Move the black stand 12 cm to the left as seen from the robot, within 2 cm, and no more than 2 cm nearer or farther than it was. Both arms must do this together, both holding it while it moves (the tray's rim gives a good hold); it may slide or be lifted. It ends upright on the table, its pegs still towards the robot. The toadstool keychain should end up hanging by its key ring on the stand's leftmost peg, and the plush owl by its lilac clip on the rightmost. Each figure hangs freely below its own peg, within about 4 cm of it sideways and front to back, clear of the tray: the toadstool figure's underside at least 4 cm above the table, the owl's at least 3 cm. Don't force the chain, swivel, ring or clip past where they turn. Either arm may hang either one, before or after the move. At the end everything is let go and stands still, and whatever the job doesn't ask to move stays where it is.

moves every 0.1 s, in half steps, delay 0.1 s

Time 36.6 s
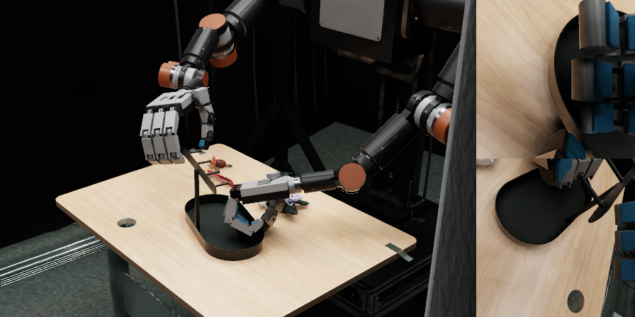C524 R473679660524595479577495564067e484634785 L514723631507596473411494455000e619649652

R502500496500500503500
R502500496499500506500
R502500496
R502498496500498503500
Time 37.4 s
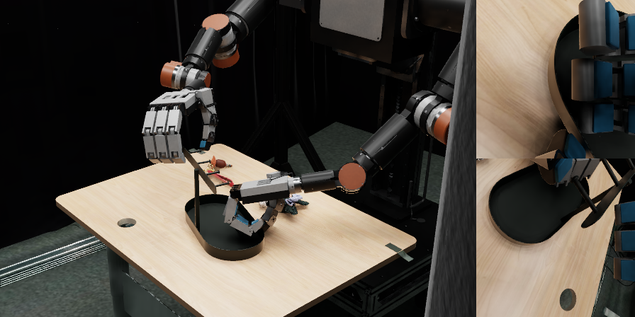C524 R474679658519596478576500565067e486634784 L514723631507596473411494455000e619649652

hold
hold
hold
hold
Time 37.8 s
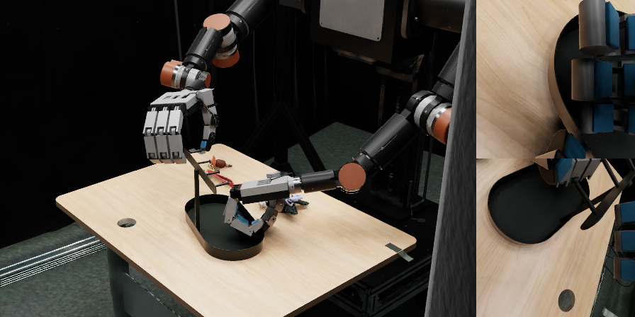C524 R474679657518596478576501565067e487634783 L514723631507596473411494455000e619649652

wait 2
R499500498500500500491
R496500498500500500491
R496500498500500500489
R496500498500500500493
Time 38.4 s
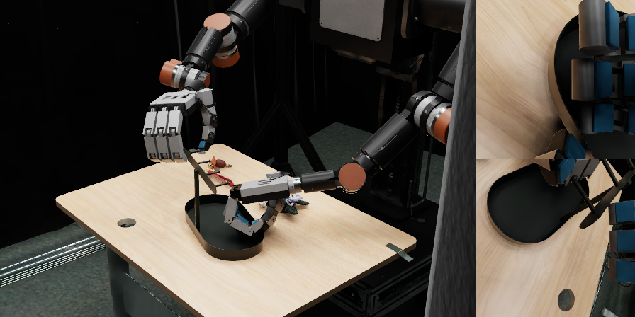C524 R474679657518596478576501565056e487633782 L514723631507596473411494455000e619649652

R499500498500500500490
R500500500500500500494
hold
hold
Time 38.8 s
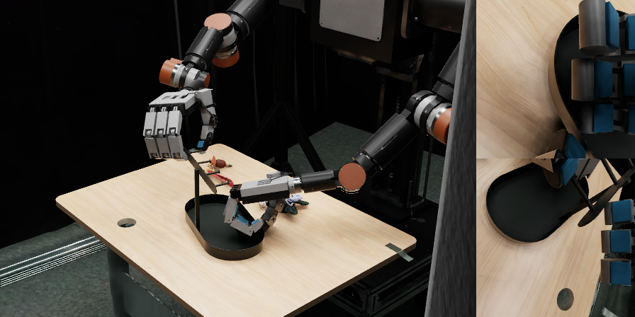C524 R473679657518596478576501565043e487633782 L514723631507596473411494455000e619649652

hold
R500500500500500500494
R500500500500500500494
hold
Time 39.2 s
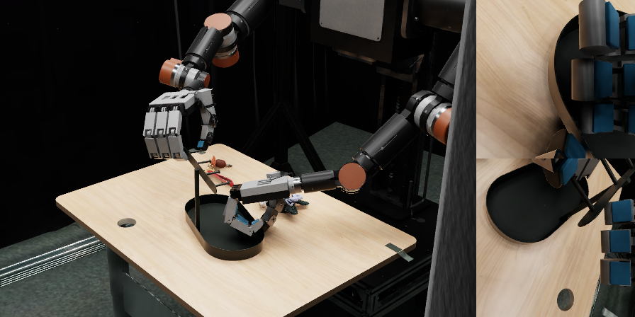C524 R473679657518596478576501565040e487633782 L514723631507596473411494455000e619649652

hold
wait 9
R504500499500502500500 L503500498
R508500497 L506498495
R518500494500504500500 L511498489500504500500
